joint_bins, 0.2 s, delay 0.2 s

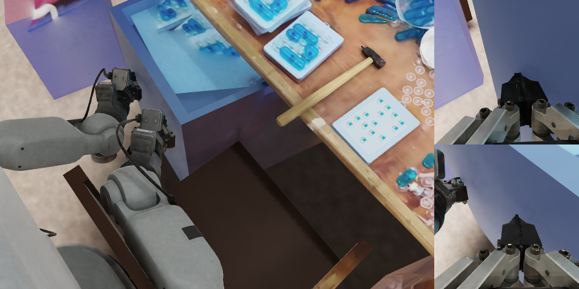R joints -28 83 -67 82 59 -11 41, 367 265 -190, 55 55 -63, 70 -71 0, 0. L joints 69 -69 -12 -64 -49 -18 -41, 402 486 -319, 57 62 -54, 74 -67 1, 0. Camera 171 -198 777, 24 32 -92, 80 -60 0

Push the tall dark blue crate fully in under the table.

126 128 133 126 123 126 128 0 127 128 129 127 129 126 130 0
